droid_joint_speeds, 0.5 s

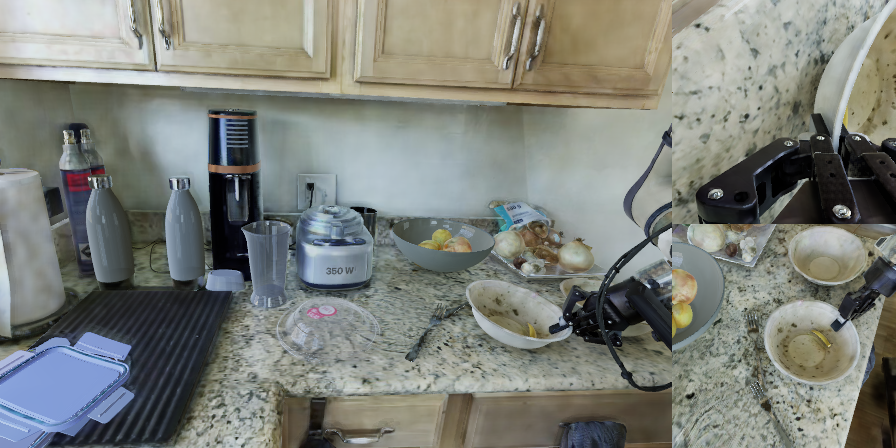R joints 30 26 -38 -145 120 131 -64, 479 -8 38, 53 44 -72, 56 46 69, 9. Camera 91 653 451, 87 -37 -32, -38 -92 4

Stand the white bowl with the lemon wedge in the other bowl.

[0.03, -0.24, -0.11, -0.05, -0.24, 0.12, 0.13, 0.90]
